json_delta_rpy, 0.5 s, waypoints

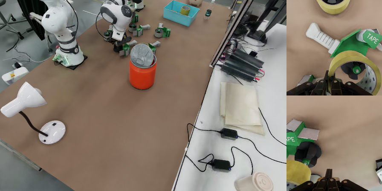R 229 -320 129, -46 16 -88, -36 -93 1, 0. L 217 -167 119, 0 1 -100, 17 -99 -1, 8. Camera 850 -1141 863, -22 54 -81, 89 45 6

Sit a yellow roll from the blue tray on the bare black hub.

{"right": {"position": {"x": -0.1, "y": 0.0, "z": 0.1}, "rotation": {"roll": 0.1, "pitch": 0.0, "yaw": 0.0}}, "left": {"position": {"x": -2.1, "y": -19.0, "z": -1.7}, "rotation": {"roll": 0.0, "pitch": -0.2, "yaw": 0.4}, "grip": 0.00}}
